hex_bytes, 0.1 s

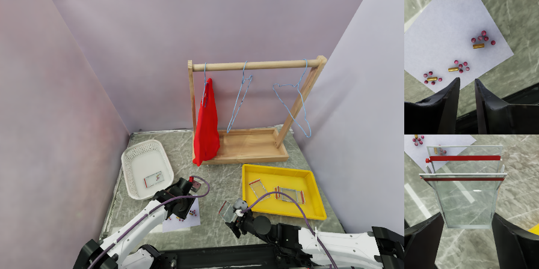R 102 792 207, -72 42 55, 59 -3 81, 66. L -111 811 234, 17 95 28, 86 -1 -51, 19. Camera 893, -2 75 66, 100 3 0

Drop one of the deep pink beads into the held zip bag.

7E07A98268168367F96058388208687F47B7814C77
